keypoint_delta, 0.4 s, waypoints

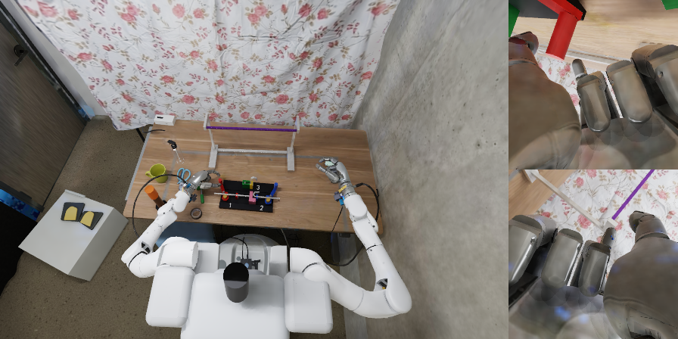R 306 1071 667, -84 29 46, -53 -30 -79, 22, tips -60 -145 235, -57 -175 235, -29 -143 139, -8 -144 135, 11 -149 126. L -199 1346 722, 70 70 12, -16 0 99, 45, tips -68 140 222, -68 198 223, -33 154 124, -12 156 120, 8 162 113. Camera 1420, 0 86 51, 100 0 0

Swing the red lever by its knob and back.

R500500500503501504498498497t500500500i500500500r500500500 L508507502500501497499501506i500500500
